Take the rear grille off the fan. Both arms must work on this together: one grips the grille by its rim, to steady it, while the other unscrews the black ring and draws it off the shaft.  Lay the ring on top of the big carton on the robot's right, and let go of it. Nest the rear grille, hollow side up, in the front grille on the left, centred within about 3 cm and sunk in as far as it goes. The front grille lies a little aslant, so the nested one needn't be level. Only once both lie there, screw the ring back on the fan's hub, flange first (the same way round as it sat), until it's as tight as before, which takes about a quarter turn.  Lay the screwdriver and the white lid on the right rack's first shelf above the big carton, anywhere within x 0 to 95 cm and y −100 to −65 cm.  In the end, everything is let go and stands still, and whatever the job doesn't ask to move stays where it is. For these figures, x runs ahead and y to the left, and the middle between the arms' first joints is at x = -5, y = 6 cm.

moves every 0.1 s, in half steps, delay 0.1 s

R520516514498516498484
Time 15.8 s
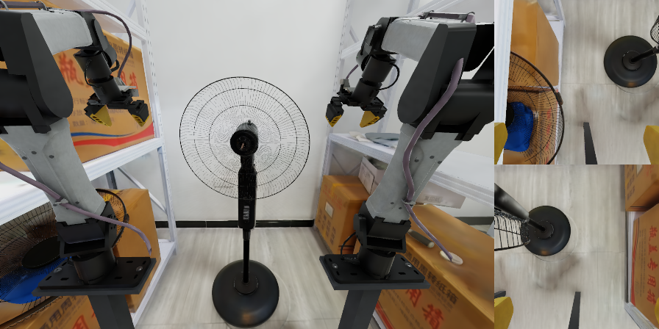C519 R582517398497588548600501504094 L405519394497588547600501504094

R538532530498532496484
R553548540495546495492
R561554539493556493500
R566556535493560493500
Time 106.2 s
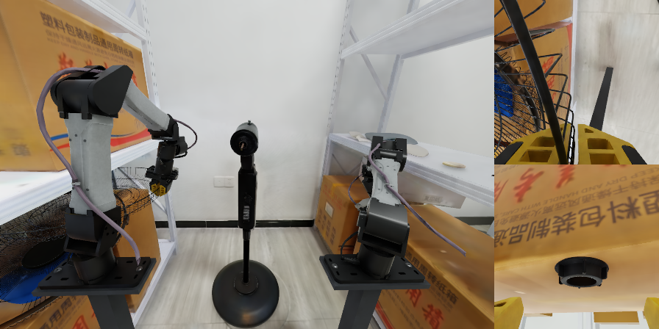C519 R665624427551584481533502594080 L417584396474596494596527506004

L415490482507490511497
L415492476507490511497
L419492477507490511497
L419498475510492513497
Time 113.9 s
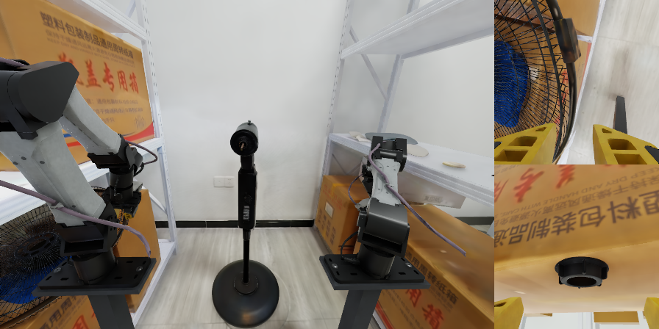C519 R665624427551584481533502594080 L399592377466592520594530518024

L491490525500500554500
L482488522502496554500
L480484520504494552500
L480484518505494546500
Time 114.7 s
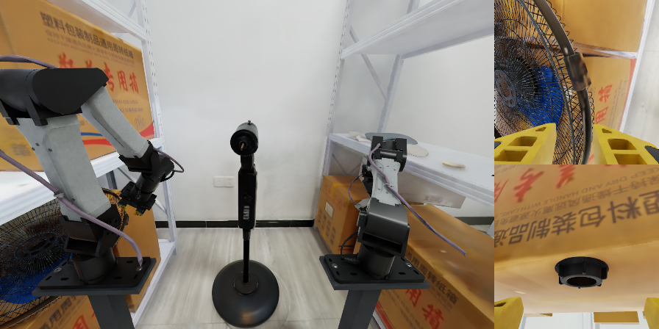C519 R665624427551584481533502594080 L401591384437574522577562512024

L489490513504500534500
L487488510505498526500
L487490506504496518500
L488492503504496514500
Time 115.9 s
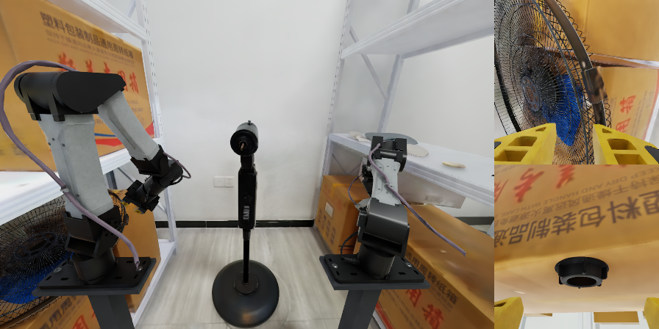C519 R665624427551584481533502594080 L399589386426563524567573514024

L500504496
L500504496
L500502496
L500502496
L500502496
L500502496
L500502496
L500502496
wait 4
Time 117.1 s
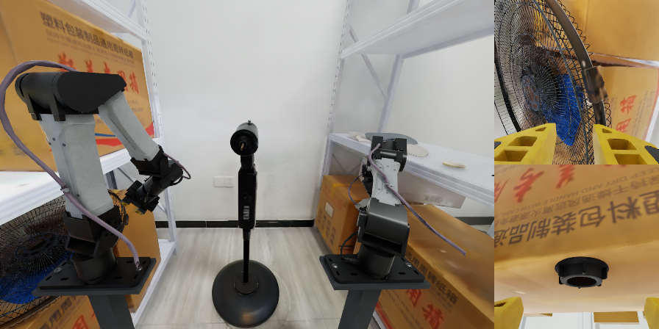C519 R665624427551584481533502594080 L399590386426563523567573514024

R521510493
R541520485
R554532482
R565540474
R554540478
R539534487
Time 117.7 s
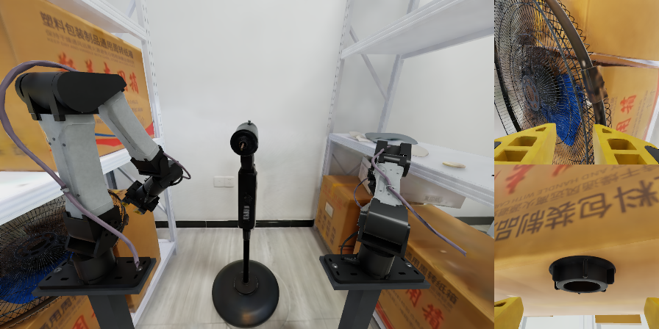C519 R673628423551584480534502594080 L399590386426563523567573514024

R524532499
R519532504
R512524501
R510516497
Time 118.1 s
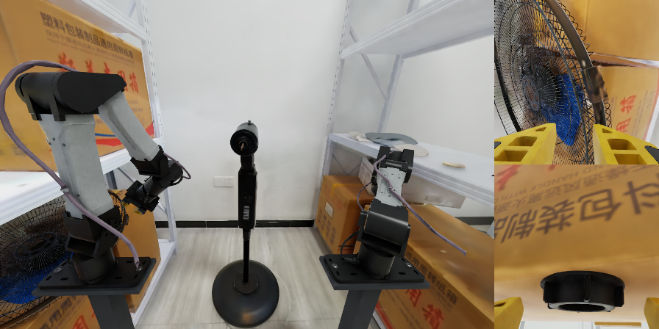C519 R676633422551584480533503594080 L399590386426563523567573514024

R510508499
R508506499
R508506501
R506506499
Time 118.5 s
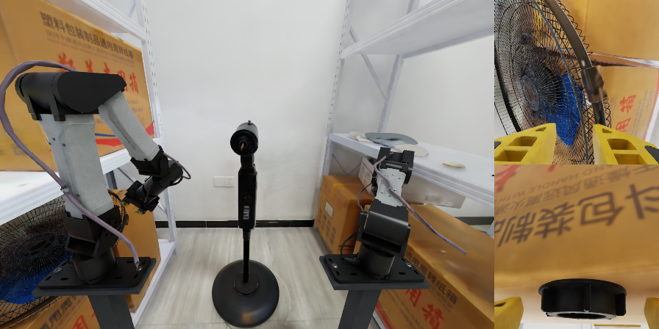C519 R677633423551584480533502594080 L399590386426563523567573514024

R504506498502500500460
R502504500502500500460
R498502498500500500460
R496502496498500500460
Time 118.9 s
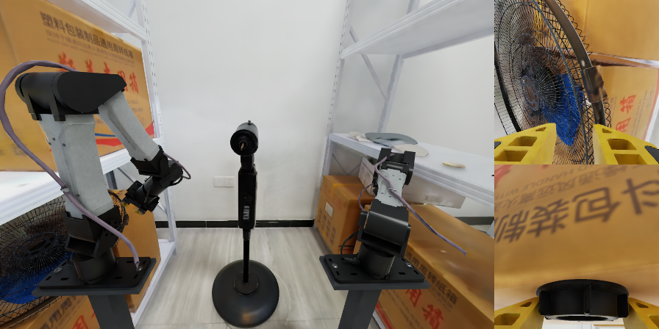C519 R678634423551584481533501594050 L399590386426563523567573514024

R496502496498500500460
R496502496498500500460
R492494499
R488484499
R474470505
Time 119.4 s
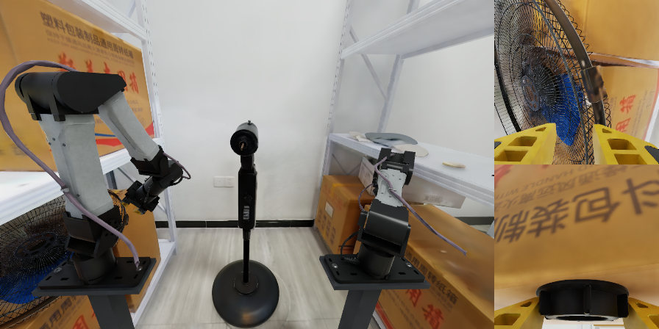C519 R678634423551584481533501594050 L399590386426563523567573514024

R461458509
R467458510
R478458517
R488458521
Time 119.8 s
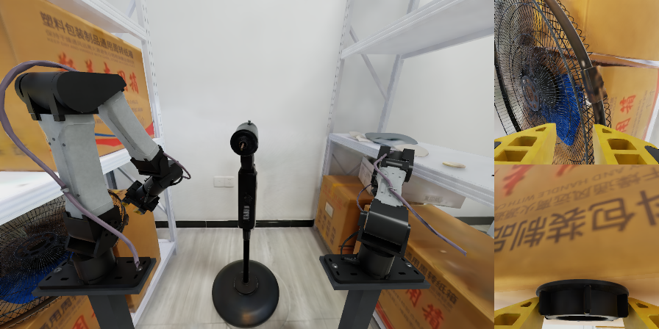C519 R674634421550584479533504594050 L399590386426563523567573514024

R492458521506500497490
R494458521505500495490
R494458521505500495490
R499462522505500495490
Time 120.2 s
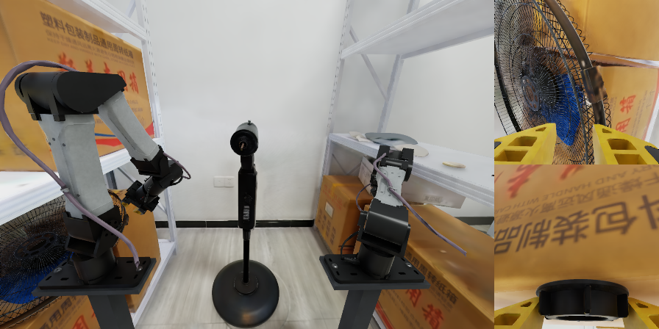C519 R673633421550584479533504594050 L399590386426563523567573514024

R504468518505500495490
R507480509
R508490503
R504496500
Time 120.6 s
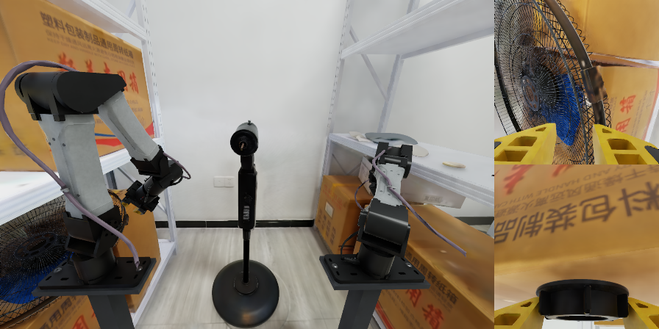C519 R673629424551584481533502594050 L399590386426563523567573514024

R504498498
R504498500
R504498500
R504498500
R504498500
R504498500
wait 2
R475490507504504502490
R445480512508510503490
R421474517513512505490
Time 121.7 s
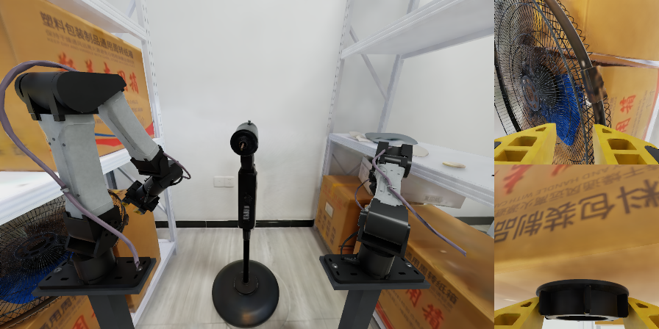C519 R672628423551584481534501594050 L399590386426563523567573514024

R428482520513510505490
R422488519513510509490
R416492508513514511490
R406490507516516512490
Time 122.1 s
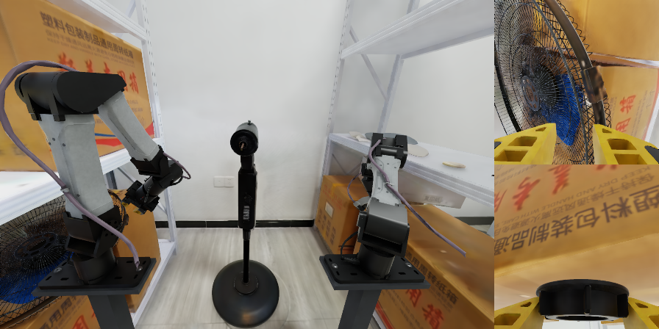C519 R661622427549585483540495592050 L399590386426563523567573514024

R423492509513512511490
R421490511515512510490
R416490504513514511490
R406488503516516512490
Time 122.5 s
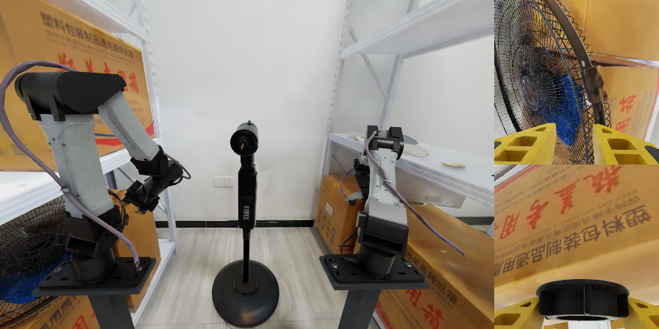C519 R650617428546588487545490589050 L399590386426563523567573514024

R420492507513512511490
R420490505513512511490
R415490500514514513490
R405488497516516512490
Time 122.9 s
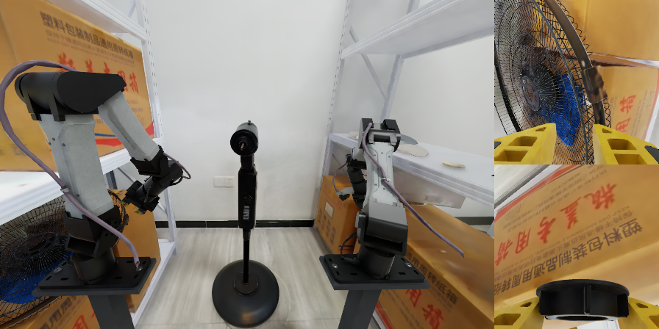C519 R640613430544589490549485586049 L399590386426563523567573514024

R422492501513512511490
R419490499514514513490
R417490496514514513490
R405488495514516515490
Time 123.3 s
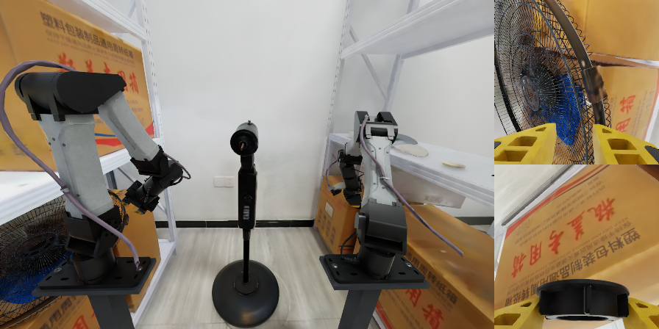C519 R628608430541591495556479581049 L399590386426563523567573514024

R421492497512512513490
R421492495514512513490
R418492487514514513490
R406488489514514513490
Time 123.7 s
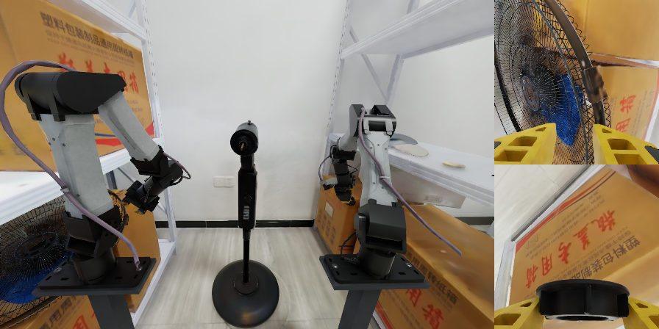C519 R617603430538592500560475576049 L399590386426563523567573514024

R421492497514512513490
R421492495514514513490
R420492487514514513490
R408488487516514514490
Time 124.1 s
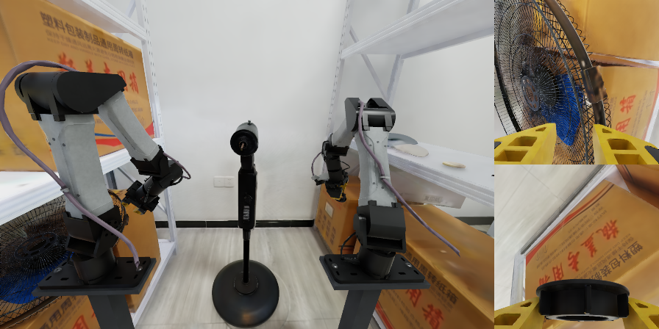C519 R607599431536593505564471571049 L399590386426563523567573514024

R423492493514512513490
R424492491514514513490
R422494485514514515490
R409490482516514514490
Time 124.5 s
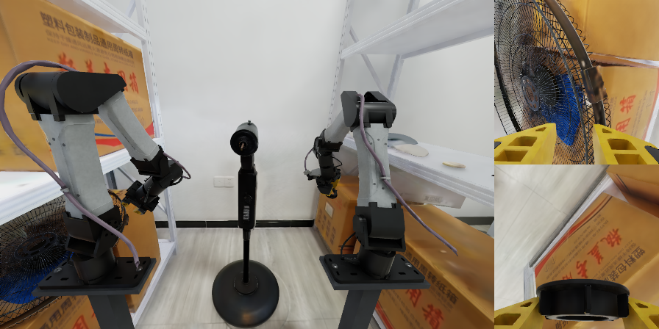C519 R594594430534593512569467564049 L399590386426563523567573514024

R426492488514512513490
R428492484514512515490
R425494480514514515490
R413490476514514516490
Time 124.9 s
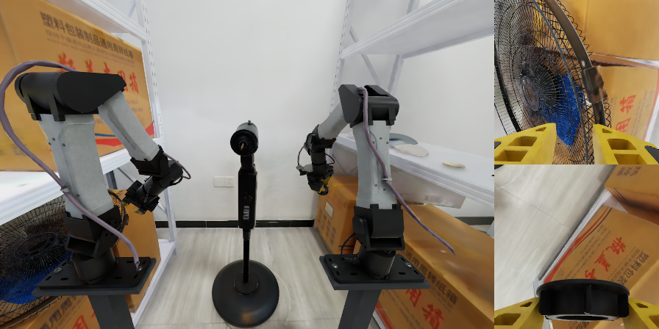C519 R583589429531593519573464558049 L399590386426563523567573514024

R426494484512512515490
R429494482514512515490
R427494476514514515490
R414490472516514514490
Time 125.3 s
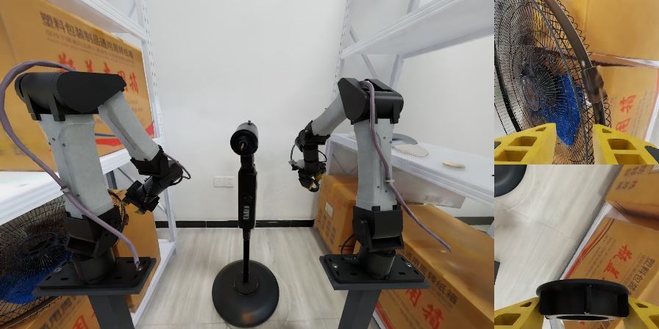C519 R573585428527592527577462552049 L399590386426563523567573514024

R433494480512512513490
R439494479514514513490
R437494475514514513490
R422488471518514512490
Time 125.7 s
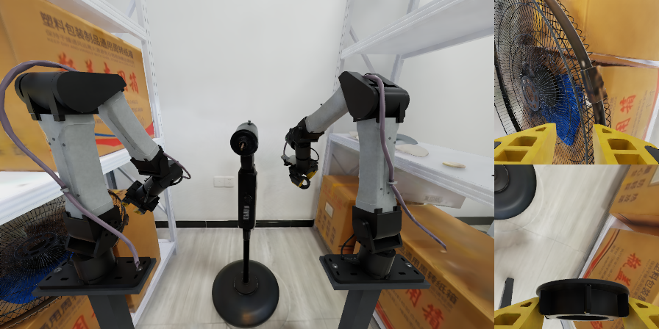C519 R560580425523591535582463544049 L399590386426563523567573514024

R439492477513512511490
R445492474514514513490
R444492472516516512490
R430486468518514514490
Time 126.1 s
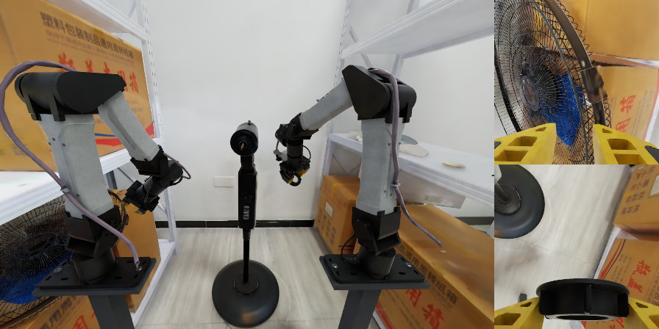C519 R549575422519588544586464537049 L399590386426563523567573514024

R445492474513512511490
R449492474516514512490
R444492472518516512490
R432488466520516514490
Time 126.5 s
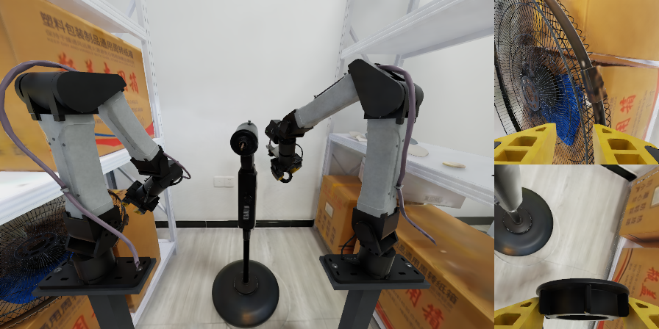C519 R538570418514584552589466530049 L399590386426563523567573514024

R451494474516514512490
R455492475518516512490
R450490472520516514490
R436484465522514516490
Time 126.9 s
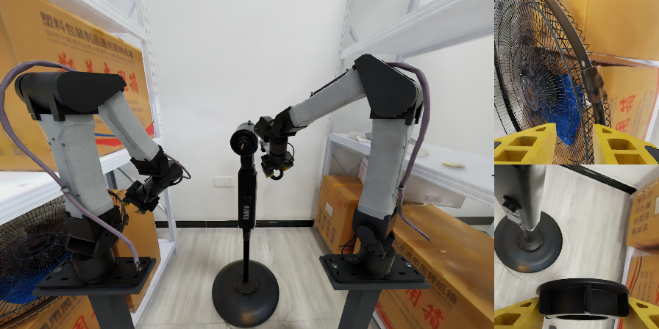C519 R528565414510579561593470523049 L399590386426563523567573514024

R457492473516512512490
R461490476518514514490
R453484475522516516490
R442482468524514517490
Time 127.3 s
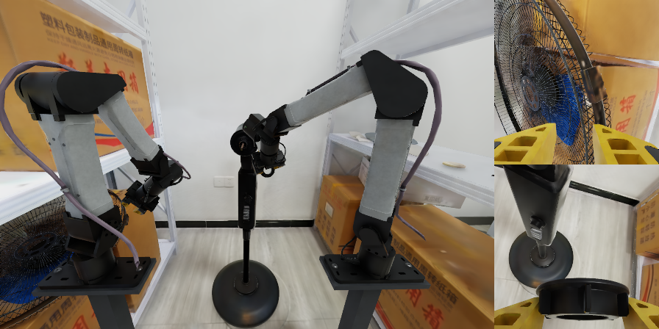C519 R518560410506572569596476516049 L399590386426563523567573514024

R438476471528516519490
R439470475531518523490
R448472482529518521490
R444464488531520523490
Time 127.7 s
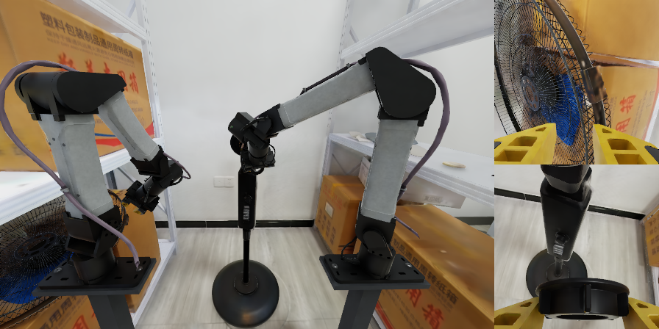C519 R508555403502563578598485510049 L399590386426563523567573514024

R437454491535522526490
R436446501539526528490
R445446510539528528490
R469468514528524517490
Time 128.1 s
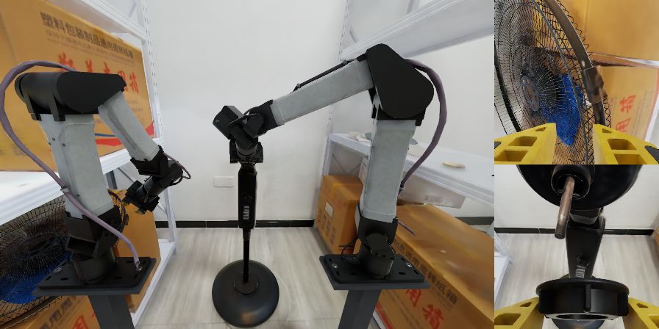C519 R498545402500547588600501499049 L399590386426563523567573514024

R485492510515516508490
R491510507506510501490
R488516503
R486520504
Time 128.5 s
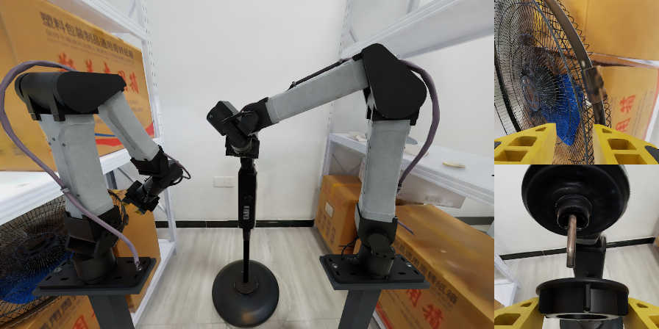C519 R498541403504541591600507493049 L399590386426563523567573514024

R486522502
R490520501
R492508499
hold
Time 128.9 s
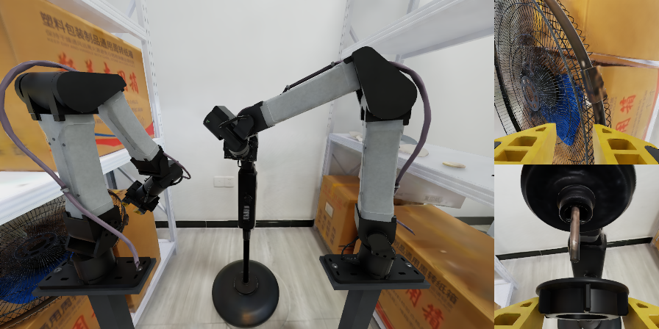C519 R497544403505541591600504492049 L399590386426563523567573514024

hold
hold
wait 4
R501502506500498498490
R499502512
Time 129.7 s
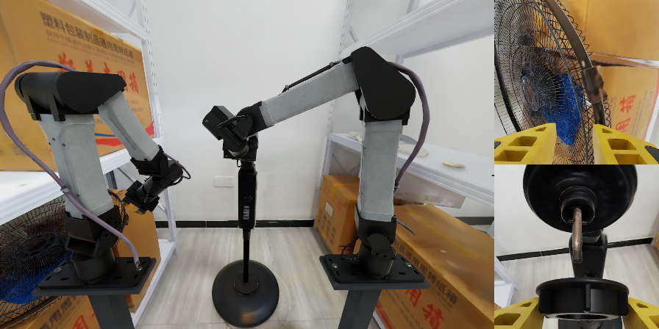C519 R496543403505541591600505492049 L399590386426563523567573514024

R500502518499500494490
R502506520499500492490
R502504520497500492490
R507502523
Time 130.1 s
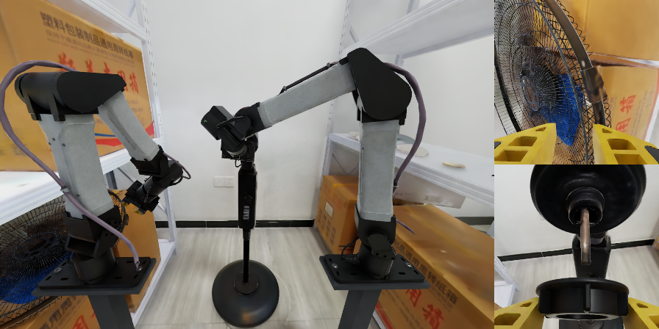C519 R494544404505540591600504493049 L399590386426563523567573514024

R509498527
R509500527
R507500527
R507502525
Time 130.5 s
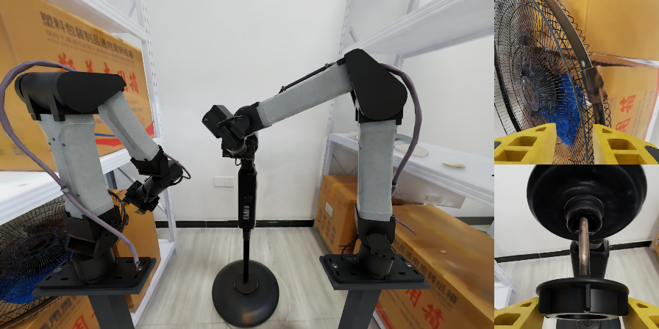C519 R495543407506540591600503492049 L399590386426563523567573514024

R507502525
R507502525
R505500528
R505500528
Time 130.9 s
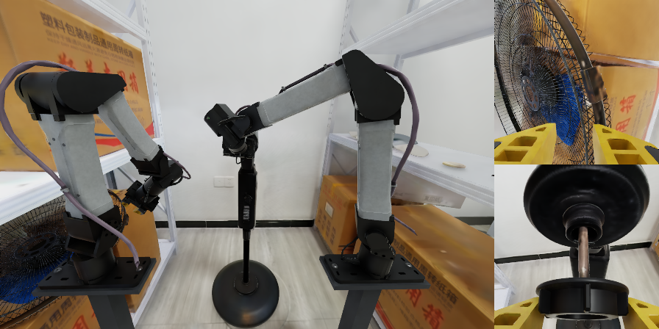C519 R495543410506540591600503492049 L399590386426563523567573514024

R505500528
R505502528
R505502522
R505502522
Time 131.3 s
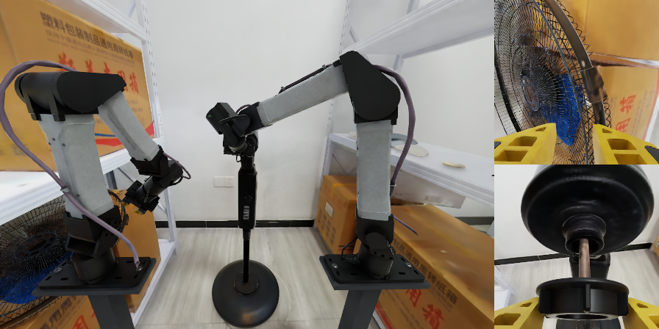C519 R495542413506540591600503492049 L399590386426563523567573514024

R505500524
R505500528
R507500527
R507500527
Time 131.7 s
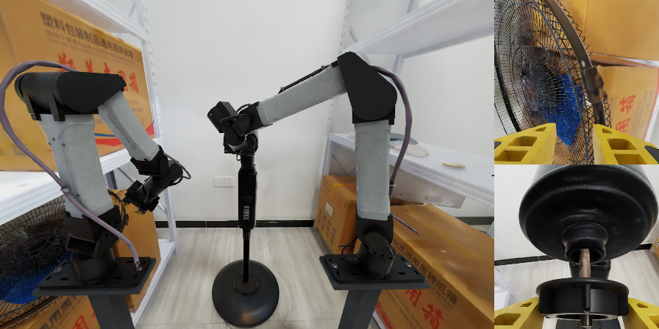C519 R496542415506540591600503492049 L399590386426563523567573514024

R505500526
R504502520
R504502514
R503504512
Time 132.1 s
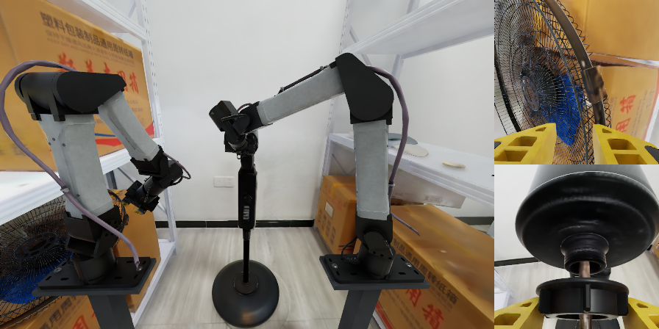C519 R496541417506541591600502492049 L399590386426563523567573514024

R505502511
R505502511
R505502511
R503502510
